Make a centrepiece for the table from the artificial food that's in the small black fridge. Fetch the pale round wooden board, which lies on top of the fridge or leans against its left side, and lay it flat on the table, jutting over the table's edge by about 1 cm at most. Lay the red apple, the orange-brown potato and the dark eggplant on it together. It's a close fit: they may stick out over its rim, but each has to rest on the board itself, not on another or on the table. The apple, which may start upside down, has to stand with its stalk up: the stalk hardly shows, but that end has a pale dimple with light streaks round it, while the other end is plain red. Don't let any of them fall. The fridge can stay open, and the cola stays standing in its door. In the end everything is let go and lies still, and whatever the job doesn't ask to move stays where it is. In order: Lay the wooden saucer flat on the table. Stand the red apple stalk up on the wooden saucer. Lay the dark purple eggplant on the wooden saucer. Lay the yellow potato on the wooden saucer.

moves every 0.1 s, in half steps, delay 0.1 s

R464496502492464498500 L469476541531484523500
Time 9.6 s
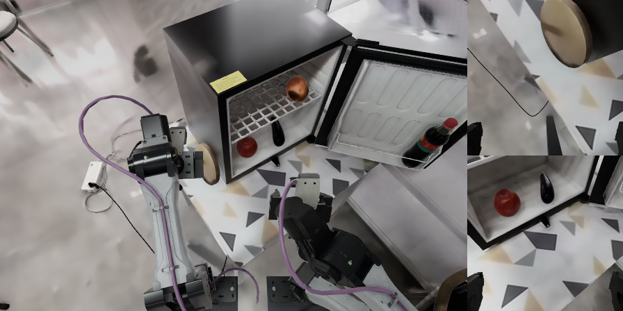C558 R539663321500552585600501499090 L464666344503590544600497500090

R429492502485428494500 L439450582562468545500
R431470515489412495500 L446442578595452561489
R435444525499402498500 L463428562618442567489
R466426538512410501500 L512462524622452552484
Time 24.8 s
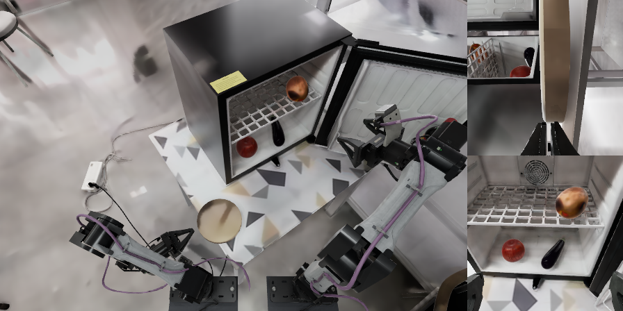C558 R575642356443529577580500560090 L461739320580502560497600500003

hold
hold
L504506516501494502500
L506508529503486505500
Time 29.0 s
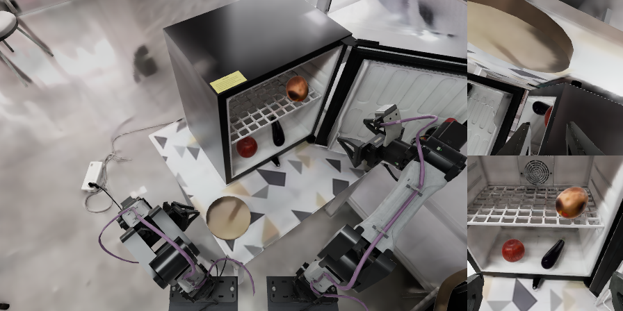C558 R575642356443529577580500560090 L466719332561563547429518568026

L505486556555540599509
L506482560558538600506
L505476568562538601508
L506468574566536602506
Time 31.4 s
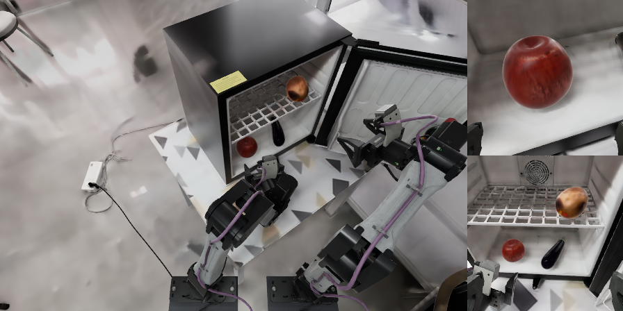C558 R575642356443529577580500560090 L519714376472523593596509527089

L499470516516492494500
L501474513516494494500
L502474513514494494500
L502474513514494494500
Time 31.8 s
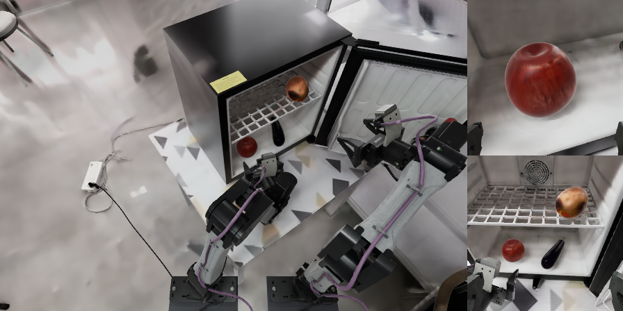C558 R575642356443529577580500560090 L519714377471522593596509528089

L501478513514494494500
L502480509512496493500
L498486506508496494500
L501488504506498495500
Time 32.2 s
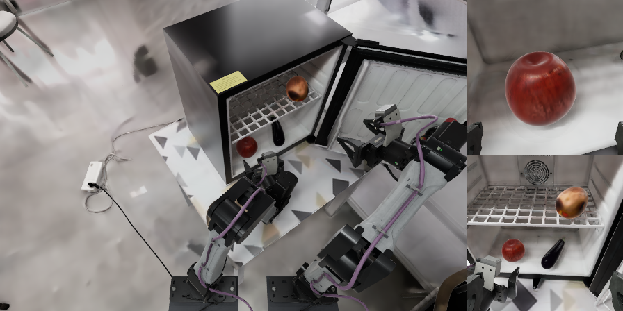C558 R575642356443529577580500560090 L519712378469518593595507530089

L501492504
L502496501
hold
hold
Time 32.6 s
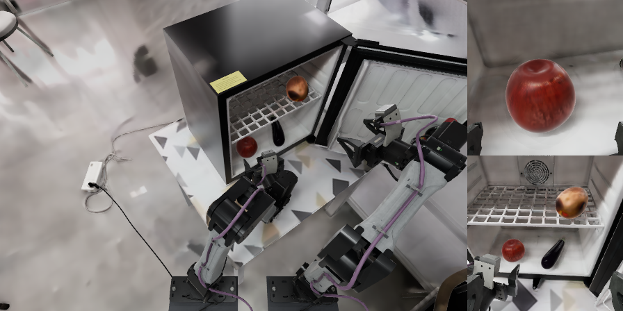C558 R575642356443529577580500560090 L519710379469516594595505531089

hold
L492506514500498500500
L485510529500494500500
L471520556501486498500
L464526575501482498500
L464532573501482498500
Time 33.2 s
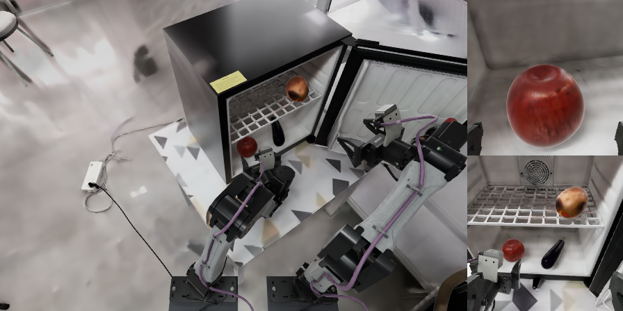C558 R575642356443529577580500560090 L515712386462515591592503538089

L467534563500486500500
L477534545498490501500
L481532536498492501500
L491520523
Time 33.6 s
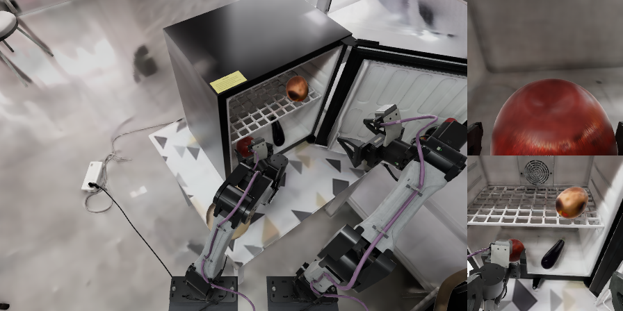C558 R575642356443529577580500560090 L510716396454515588589502546089

L497514510
L501508502498500501495
L502508501498502501495
L502508501498502501490
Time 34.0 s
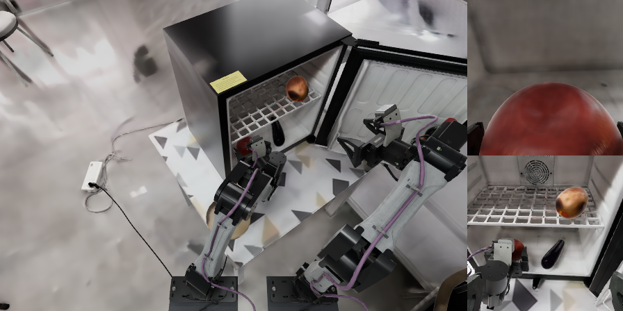C558 R575642356443529577580500560090 L509717397453515587588502547085

L502508499498502501490
L502508499498502501490
L502508499498502501490
L502508501498502501490
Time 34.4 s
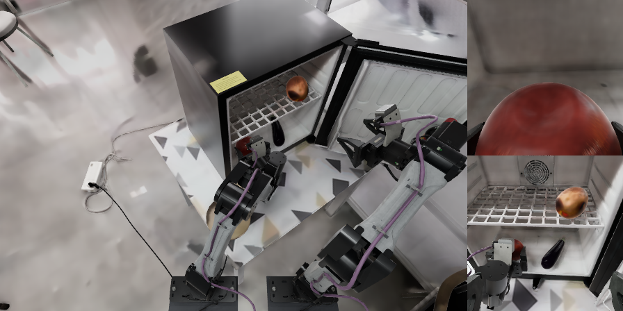C558 R575642356443529577580500560090 L509717397453515587588502547079

L502508501498502501490
L502508501498502501495
L502508499498502501495
L502508499498502501495
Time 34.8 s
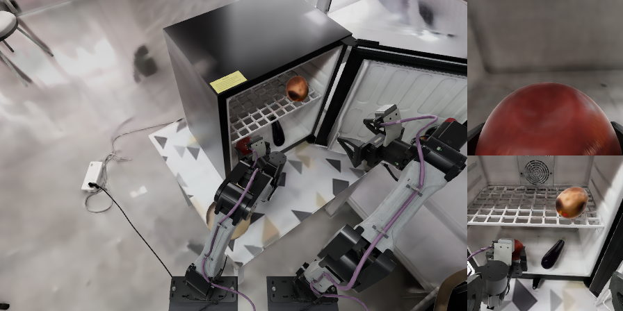C558 R575642356443529577580500560090 L509717397453514587588502547078

L501508498498500501505
L501508498
L501508498
L501508498
L501508498
L498506499
L498508499
L499506498
L501506498
L501506498
L499506498
L498506499
L492490493501496498500
L484472489506490495500
L500476458502492494500
L515480425497494495500
L569514385478524489500
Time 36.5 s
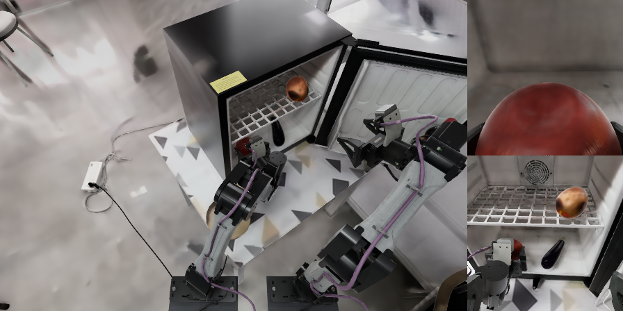C558 R575642356443529577580500560090 L509717395452515586588501548078

L623544363462556481500
L620546331443578461500
L602544307426592445500
L545536292412586429500
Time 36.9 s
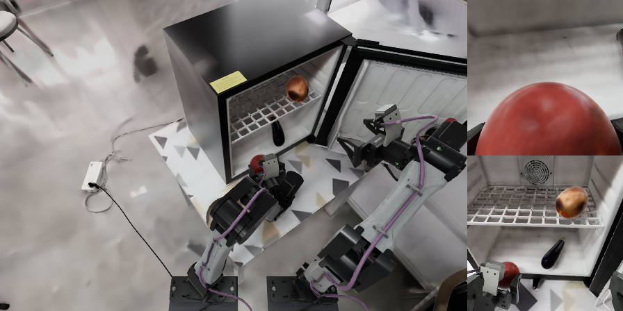C558 R575642356443529577580500560090 L524721372478535591597501523079

L512494301412568410500
L493454329421548392500
L483440343423536386500
L479434371428524390500
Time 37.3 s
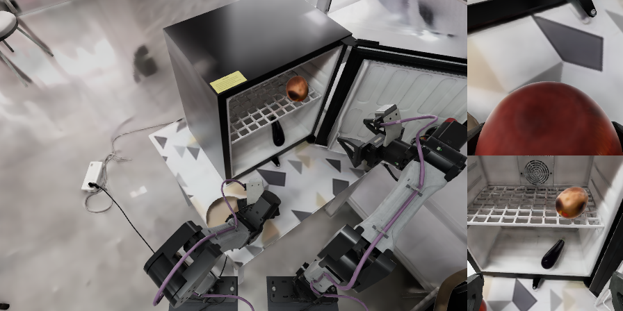C558 R575642356443529577580500560090 L518722339532572562592460500079

L480426388431520393500
L471424419440506399500
L460422438447496403500
L453424461453486409500
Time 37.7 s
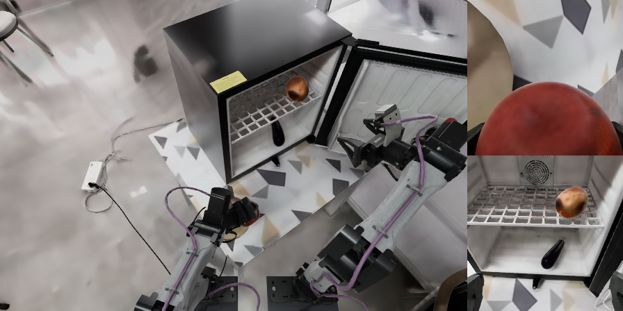C558 R575642356443529577580500560090 L507716329558569543566429524079

L451416482462478414500
L453418497469474418500
L451428503473472421500
L453440503474470424500
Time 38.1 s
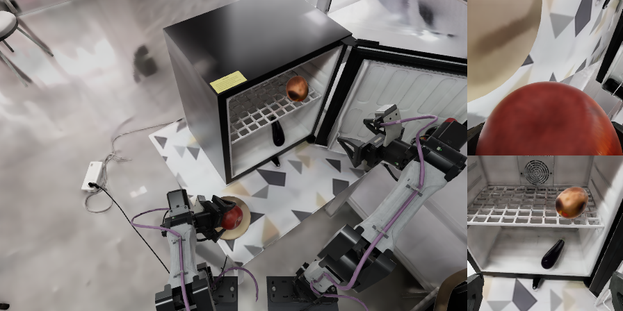C558 R575642356443529577580500560090 L494713327574555538523425562079

L454448508476466424500
L457456513476466424500
L458466515474464424500
L459486519470466425500
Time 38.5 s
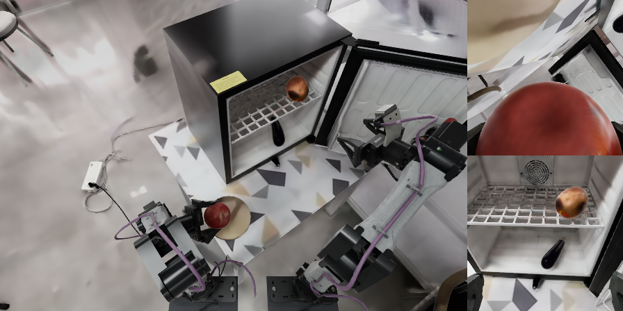C558 R575642356443529577580500560090 L483713327584531544476449582079

L460506522467466428500
L472516517470474444500
L482518513476480460500
L488498511491488481500
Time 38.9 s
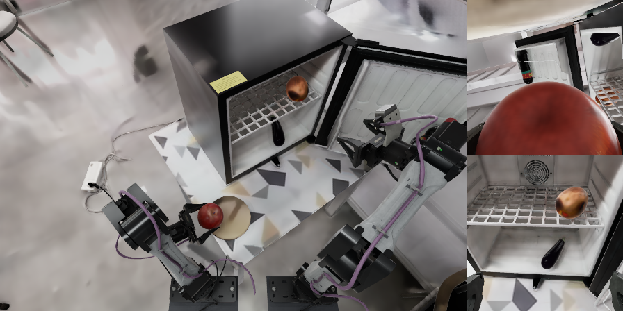C558 R575642356443529577580500560090 L479720328586512550452483586079

L488488511500490492500
L490480512504492499500
L491480510504492499500
L493482508504494499500
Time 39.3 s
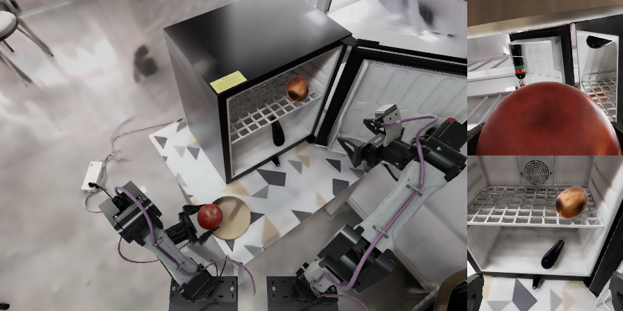C558 R575642356443529577580500560090 L478720328585510552450486585079

L493482508504494499500
L494484507
L494486507
L496490505
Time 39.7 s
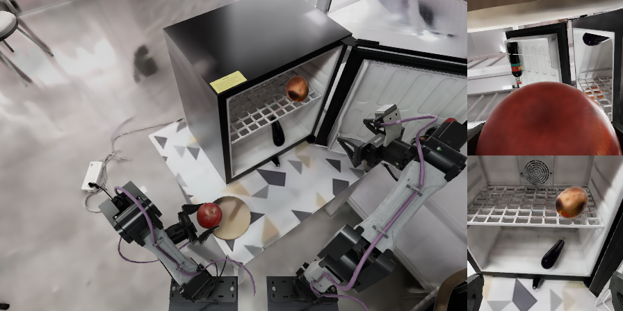C558 R575642356443529577580500560090 L478719329584509553448486584079

L497494503
hold
hold
hold
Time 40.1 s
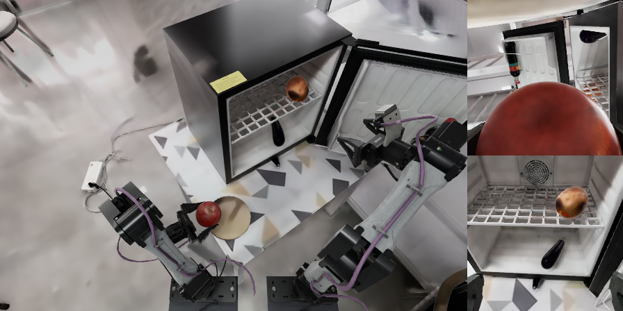C558 R575642356443529577580500560090 L477718329584508554447484584079

R537500538506520485500 L508510500496506499500
R576500576511538468500 L516520503493512496500
R561526592511550470500 L527538506488520490500
R530544598511552476500 L538554507482526484500
R495566590513554491492 L532558503480522484500
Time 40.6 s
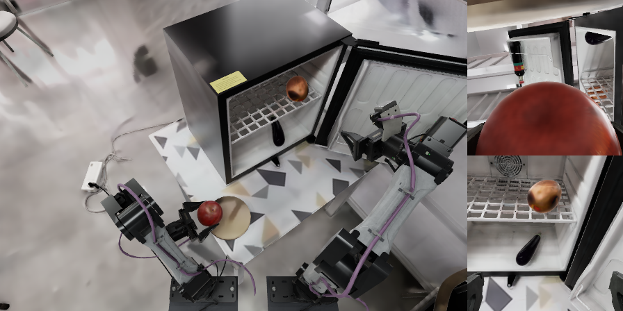C558 R579649364458534584588491547090 L480722331588507547454489588079

R485560587520558497492 L523550500481516486500
R485556581528564504492 L513538498486508490500
R488548578537568511500 L507530496488504492500
R488550569542572514494 L509520492492502493500
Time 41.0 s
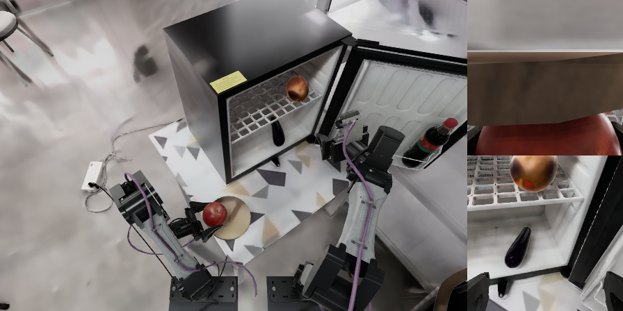C558 R569670374476534591596494528079 L482728332591505542458497591079

R490550562543574519500 L509514492493502496500
R460594551523560513494 L508510494495502496514
R431642545504544509500 L508508494496502499512
R412660552486522504500 L506506493496502499508
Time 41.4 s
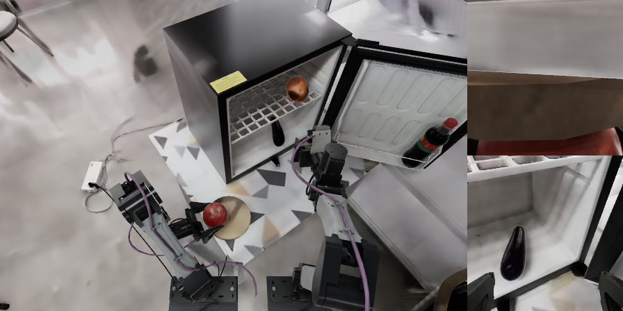C558 R555693380493533594600499508072 L482728332591505542458498591089

R410652559477506500500 L509506492
R451580569492506500500 L506506493
R482516576506508500500 L506506493
R504468564518510501500 L506506493
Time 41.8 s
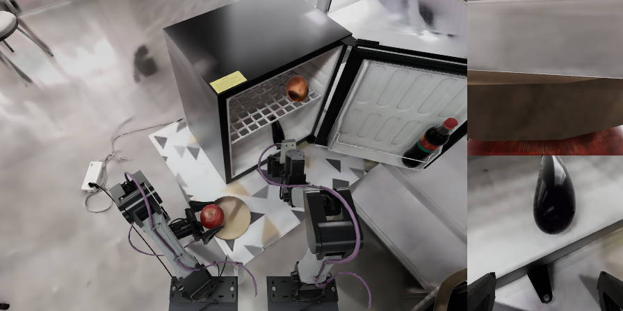C558 R542718384491550586599500510072 L482728332591505542458499591089

R508462544518510501500 L507506492
R508476523515508500500 L506506493
R508486517510508501500 L506506495
R508486517510508501500 L506506495
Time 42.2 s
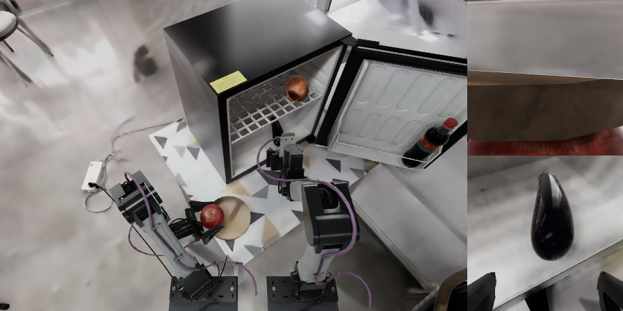C558 R542715389492546589600500509072 L482728332591505542458499591089

R506488514508506500500 L504504495
R505490512506506500500 L503504497
R504490509506504500500
R500490508
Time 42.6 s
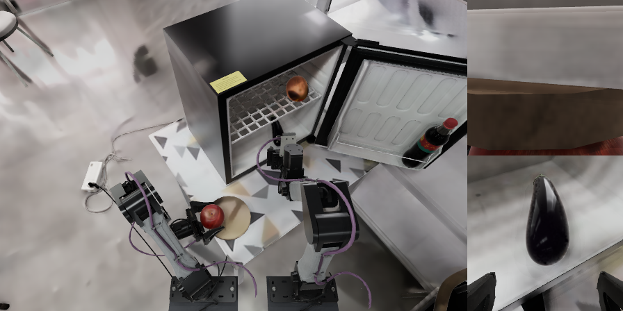C558 R543715390495543590600499506072 L483729332591505541458499591089

R499494504
R498498501
hold
hold
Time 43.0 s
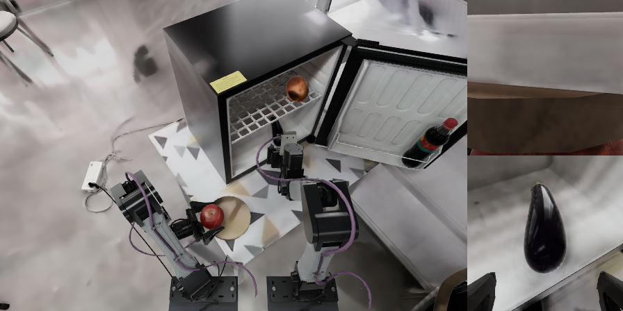C558 R543714391496542591600499505072 L483729331591505541459500591089

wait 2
R496508515 L497496503505502504500
R494514534 L496492507509502505500
R492524562 L492478506515498513500
R493530581 L486464506520496518500
R494532579 L466438496526478524500
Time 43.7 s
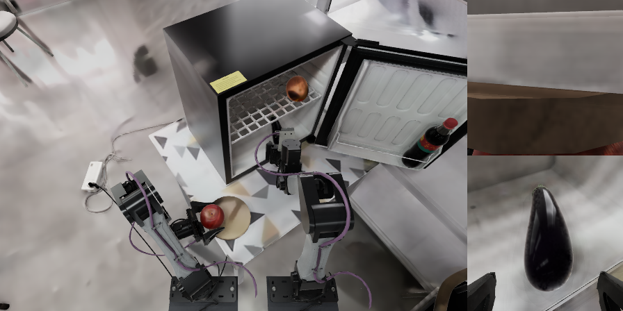C558 R543716398495542591600499506072 L483728331591506540460497591089

R496534565 L446422486528462525500
R497532547 L425420478526444526500
R499530539 L415426476525436528500
R499518525 L428444481520448525500
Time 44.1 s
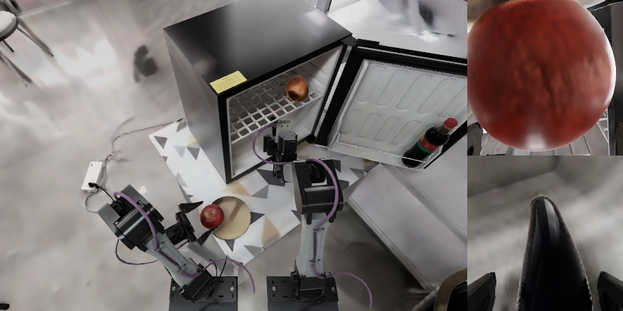C558 R542722409495542591600499506072 L474716328579511561442479579089

R501510511 L448462487513462518500
R502504501498500499495 L474480495507482510500
R502502501498500499495 L490486497505492506500
R502502501498500499490 L494490498505496504500
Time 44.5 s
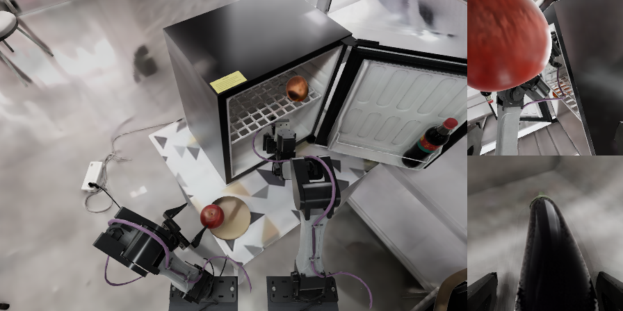C558 R541723412495542591600499506068 L466711326564513576430469565089

R502504499498500499490 L496490499503496503500
R503506497498500499490 L496490499
R503506497498500499490 L496492501
R501506496498500499490 L496492501
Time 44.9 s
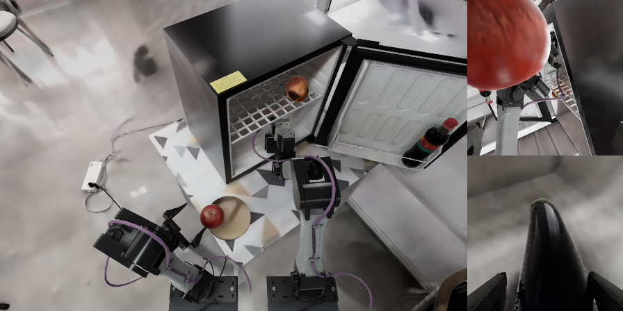C558 R541723412495542591600499505053 L466711326563513576430468564089

R503506497498500499490 L498494501
R501506496498500499490 L498496501
R501506496498500499490
R501506496498500499490
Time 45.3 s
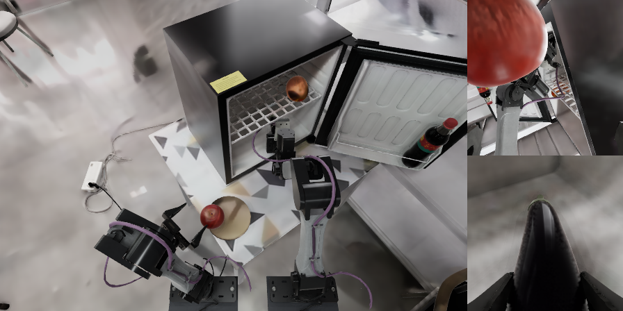C558 R541723412495542591600499505045 L466710326563513577430468563089

R501506496498500499490
R501506496498500499495
R501506496498500499495
R501506498498500499495
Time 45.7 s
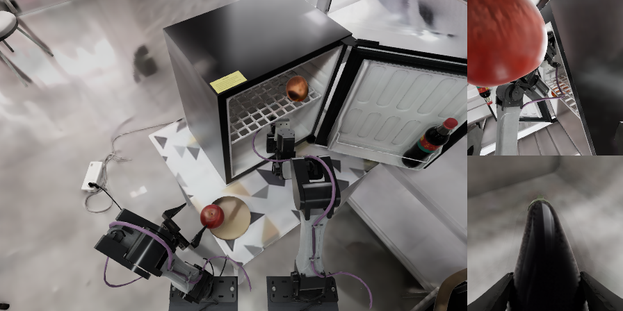C558 R541723412495542591600499505044 L466710326563513577430467563089

R501506498498500499505
R501506498
R501504498
R501504498
R501506498
R501504498
R501504498
R499504498
R499504498
R501504498
R501504498
R501504498
R498478501506498502500
R496452505514496502500
R501444473514494502500
R508434444516494501500
R508442394510484501500
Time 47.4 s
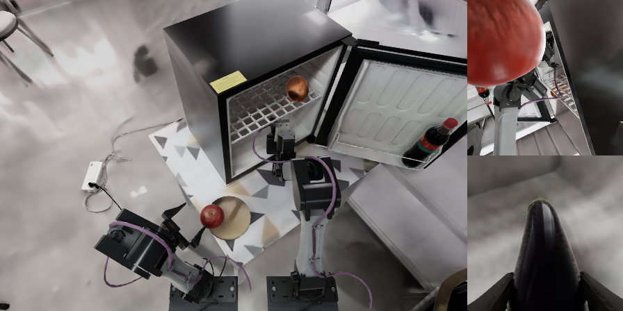C558 R541723409495542590600499506044 L466710326563513577429467563089

R509448369508476500500
R472446338510442503500
R431446320511410505500
R413426319525388507500
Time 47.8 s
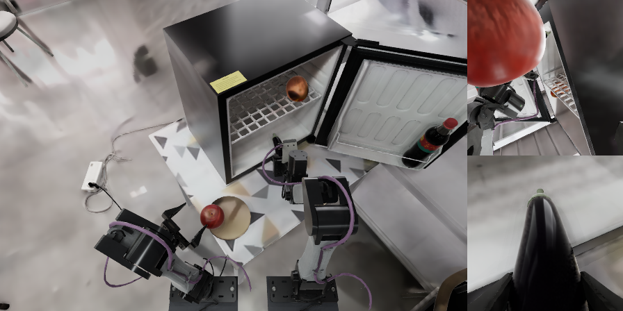C558 R543723383483549586598502519045 L466710326563513577429467563089

R410408322538380507500
R424400339552384507500
R430404346560388507500
R446426384559410498500
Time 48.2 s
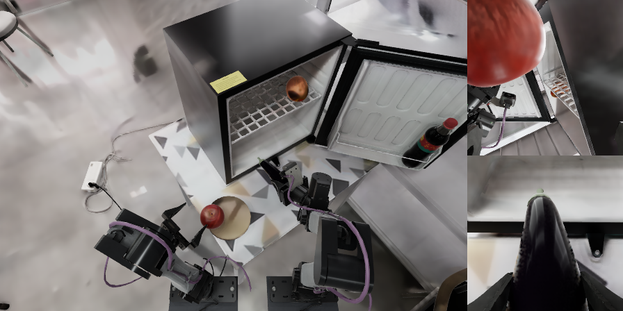C558 R535713355438537570575499567045 L466710326563513577429467563089

R458444415557432491500
R433464458546446486500
R408478486535452481500
R360478501527446485500
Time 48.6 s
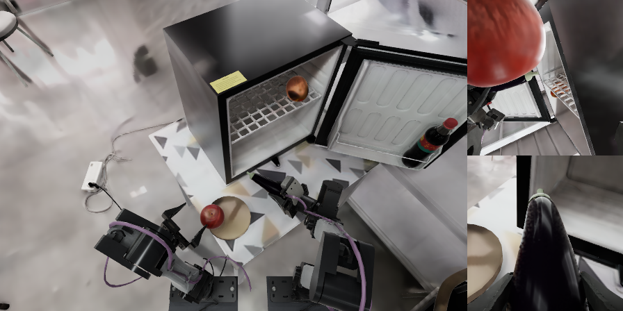C558 R529710347423529557555484582045 L466710326563513577429467563089

R338474514523442486500
R351486526515448492500
R373502530507456496500
R420518525501474498500
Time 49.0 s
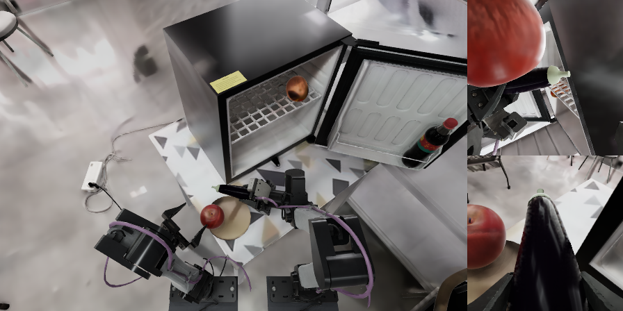C558 R500713346410535525520482596045 L466710326563513577429467563089

R452522522498484499500
R476498518506492502500
R486480521512496503500
R488468519515496504500
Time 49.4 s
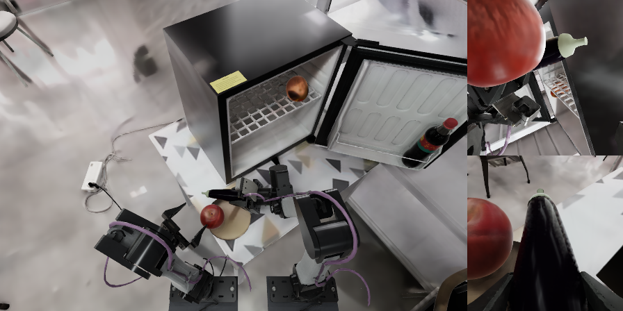C558 R495720346410539518516490598045 L466710326563513577429467563089

R489466518515496506500
R489466518515496506500
R489468516515496506500
R490470514515496506500
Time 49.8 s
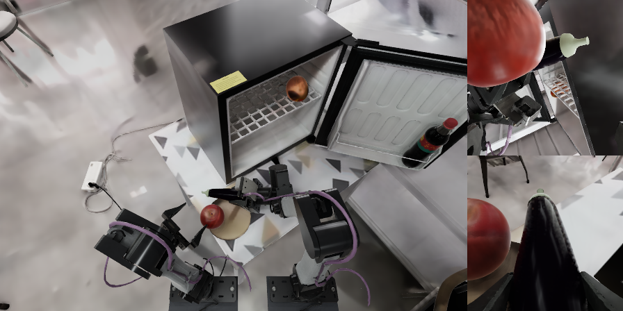C558 R495719348410538519516488598045 L466710326563513577429467563089

R491476508511496505500
R495482503507496504500
R496486499
R499490498
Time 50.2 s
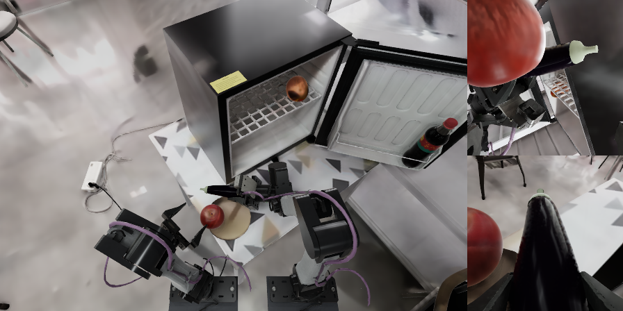C558 R494717349409536520515484598045 L466710326563513577429467563089

R499494498
hold
hold
hold
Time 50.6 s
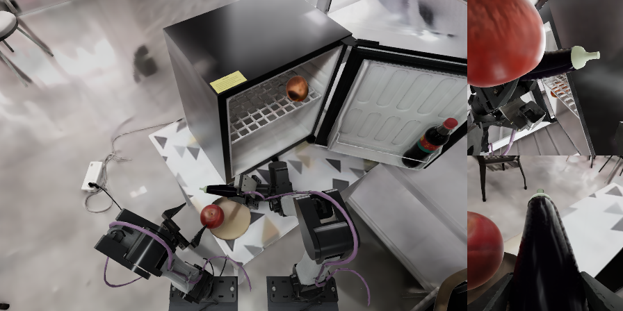C558 R494716349408535519514483598045 L466710326563513577429467563089

hold
R501518498492500498500
R500534494487500496500
R499562489479500494500
R497588482469498493500
R497590480467498491500
R499574483473500492500
R501548490483500495500
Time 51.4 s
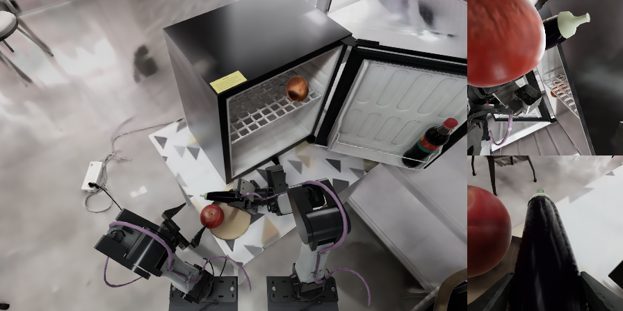C558 R493727347409540513512496599045 L466710326563513577429467563089

R502540492485500496500
R504532495488502497500
R504526495490502497500
R504522493490502497514
